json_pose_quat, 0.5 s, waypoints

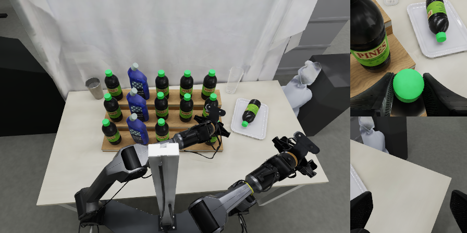R 110 -496 299, 42 -73 -54, -87 -49 -1, 86. L 306 -238 213, 59 -45 -67, -61 -79 0, 30. Camera -159 -22 976, 56 -4 -83, -6 -100 0
{"right": {"position": [0.110, -0.496, 0.299], "rotation": [0.240, 0.755, -0.445, 0.417], "gripper": 0.086}, "left": {"position": [0.306, -0.238, 0.213], "rotation": [0.128, 0.866, -0.294, 0.384], "gripper": 0.030}}

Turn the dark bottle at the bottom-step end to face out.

{"right": {"rotation": [0.241, 0.755, -0.445, 0.417], "gripper": 0.087}, "left": {"position": [0.303, -0.241, 0.244], "rotation": [0.219, 0.770, -0.469, 0.373], "gripper": 0.002}}
